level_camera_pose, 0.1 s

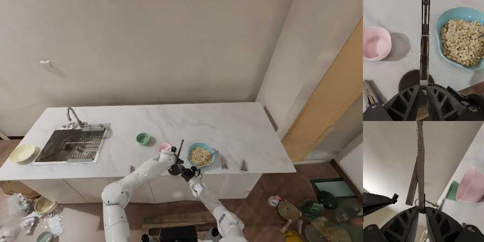R -49 1123 666, -65 -23 72, 13 91 41, 7. L -59 1075 656, 17 84 51, 95 -1 -31, 7. Camera 1250, -1 72 69, 100 2 0
R488781416435477572513591541007 L485769414517584551595499469007

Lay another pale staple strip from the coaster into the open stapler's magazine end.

R488781416435477572513590541000 L486770416517584551595499469002
